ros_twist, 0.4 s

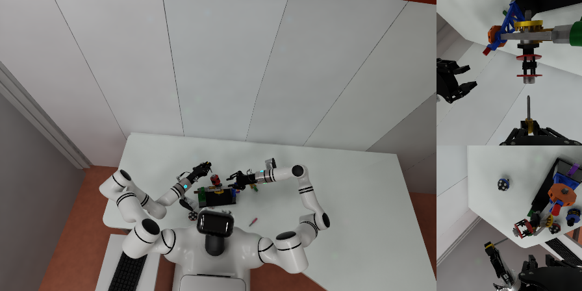R 322 -43 274, -2 86 -52, -79 -33 -52, 24. L 402 69 282, 79 -60 -14, 44 70 -56, 12. Camera -161 6 1423, 51 2 -86, 8 -100 3

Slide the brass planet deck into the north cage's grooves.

right_twist: {linear: {x: 0.014, y: -0.112, z: -0.066}, angular: {x: -0.18, y: -0.63, z: 0.18}}
right_gripper: {position: 0.024}
left_twist: {linear: {x: -0.010, y: -0.012, z: -0.023}, angular: {x: 0.00, y: 0.01, z: 0.00}}
left_gripper: {position: 0.000}
